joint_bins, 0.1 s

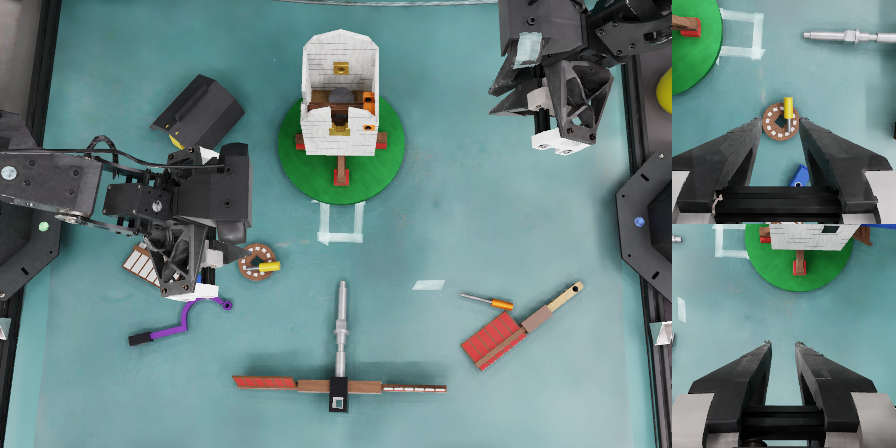R joints -26 -23 36 15 53 -32, 96 -168 209, 0 50 -87, 100 0 1, 16. L joints -7 -14 41 1 31 -11, -39 108 136, -4 -51 -86, -100 -4 7, 27. Camera -165 -11 786, 22 2 -98, 1 -100 -2

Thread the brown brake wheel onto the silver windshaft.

128 122 135 128 127 128 61 127 135 123 128 135 127 101
